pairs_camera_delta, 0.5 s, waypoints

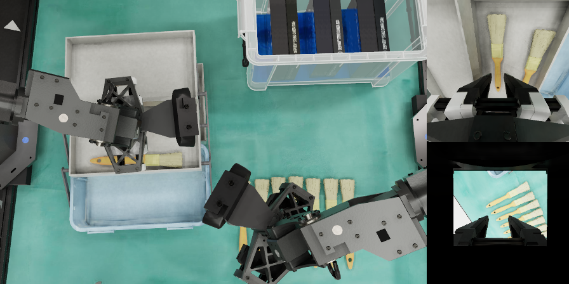R 70 149 635, -23 20 95, 50 -82 29, 39. L -143 -28 718, -1 -2 100, 10 99 2, 24. Camera 799, -2 -18 -98

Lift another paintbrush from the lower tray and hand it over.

R: position x=-78 y=-9 z=+10 rotation rx=+6.1 ry=-11.0 rz=-17.5 grip=+1 | L: position x=-1 y=-1 z=+2 rotation rx=+0.3 ry=-0.3 rz=+0.0 grip=-1
